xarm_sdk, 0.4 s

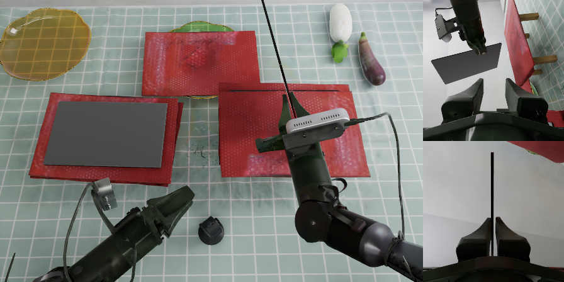R 354 -122 245, 99 13 -5, -14 94 -30, 6. L 186 58 215, 68 -73 -10, 0 14 -99, 30. Camera -8 1 813, 45 2 -89, 1 -100 -2
right.set_servo_cartesian([353.9, -121.8, 244.8, -98.6, 72.3, -90.7])
right.set_gripper_position(48)
left.set_servo_cartesian([185.9, 58.5, 215.5, -95.8, 5.2, -137.3])
left.set_gripper_position(259)

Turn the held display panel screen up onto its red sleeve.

right.set_servo_cartesian([335.2, -121.6, 228.0, -262.0, 57.7, -255.1])
right.set_gripper_position(0)
left.set_servo_cartesian([154.6, 58.7, 129.9, -112.1, -0.6, -146.9])
left.set_gripper_position(267)
